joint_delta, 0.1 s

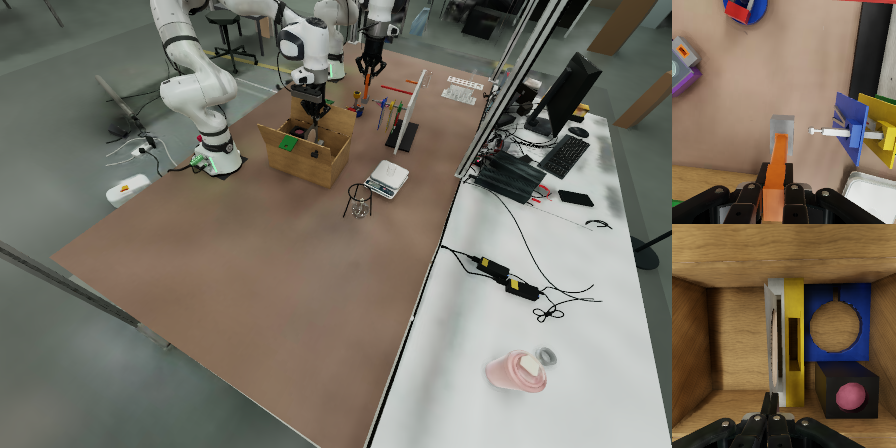R joints -33 -42 65 -145 42 117 90, 335 -283 207, 0 -1 -100, -100 -8 0, 2. L joints -60 25 11 -84 -7 111 -147, 442 -12 300, 1 -9 -100, 99 17 -1, 15. Camera 847 -1159 868, -23 55 -81, 88 47 7

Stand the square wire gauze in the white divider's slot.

R495511503512501499503498 L500504500504499500500485
